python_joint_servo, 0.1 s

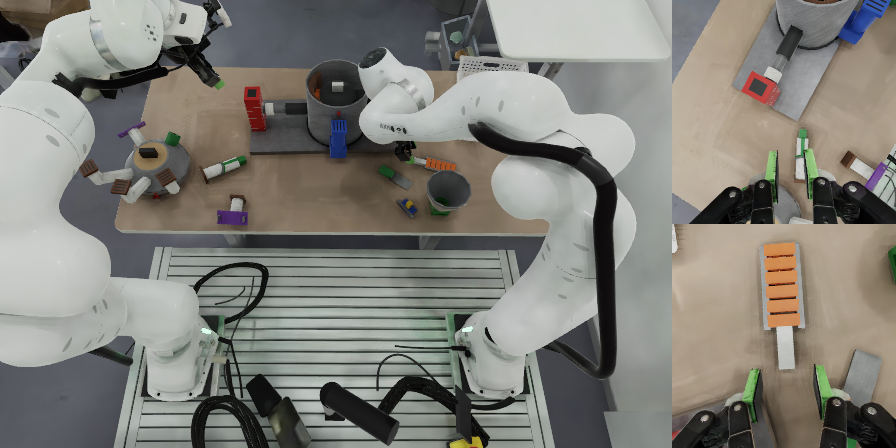R joints 28 17 3 -112 -20 110 144, 488 -210 41, -11 -42 -90, -98 21 2, 44. L joints -4 -21 -3 -123 -17 117 57, 504 287 302, 22 -29 -93, -84 -55 -3, 22. Camera -192 25 1009, 43 -2 -91, 0 -100 2
right.servo_j([0.492, 0.290, 0.055, -1.958, -0.345, 1.912, 2.516])
right.gripper.move(0.044)
left.servo_j([-0.071, -0.363, -0.058, -2.139, -0.305, 2.041, 0.998])
left.gripper.move(0.022)

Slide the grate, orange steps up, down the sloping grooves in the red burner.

right.servo_j([0.488, 0.297, 0.048, -1.988, -0.353, 1.954, 2.522])
left.gripper.move(0.021)
